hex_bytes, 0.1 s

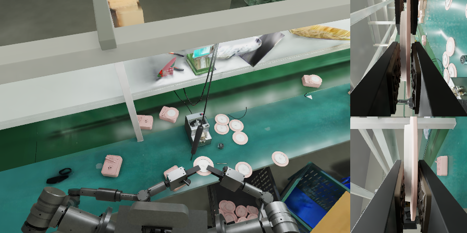R 175 1021 384, -88 0 48, -1 100 -1, 8. L 114 1020 384, 89 1 45, -1 100 0, 8. Camera 1263, 0 82 57, 100 0 0

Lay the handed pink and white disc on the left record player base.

80080080080880080C708800800800800800800F39
